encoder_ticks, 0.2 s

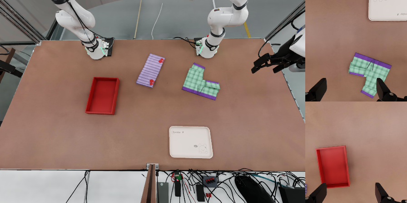R joints -3 3 -5 -81 1 82 1, 545 -593 507, -4 1 -100, -13 -99 0, 89. L joints -1 -7 -3 -97 2 90 -3, 518 512 476, -1 3 -100, -1 -100 -3, 89. Camera 825 23 939, -33 -1 -94, 0 100 -2
2017,2082,1986,1126,2061,2979,2055,89,2036,1974,2015,940,2072,3076,2014,89

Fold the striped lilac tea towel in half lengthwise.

2023,2063,1991,1091,2059,2996,2035,89,2031,1955,2009,909,2070,3090,2003,89
